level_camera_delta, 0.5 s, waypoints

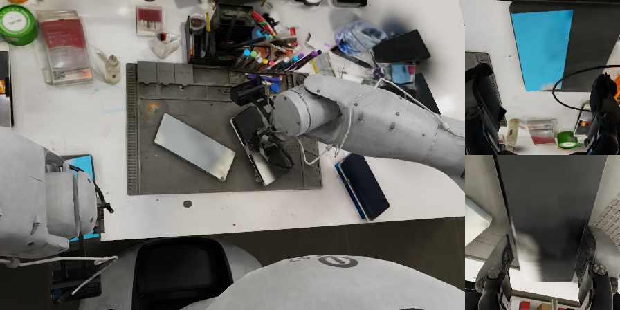R 304 825 235, -1 100 -1, 88 1 48, 66. L -77 731 51, 0 100 0, -99 0 -16, 89. Camera 856, 27 93 23, 96 -28 0

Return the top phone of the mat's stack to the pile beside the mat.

R531459492500500500484 L500500500500500500501
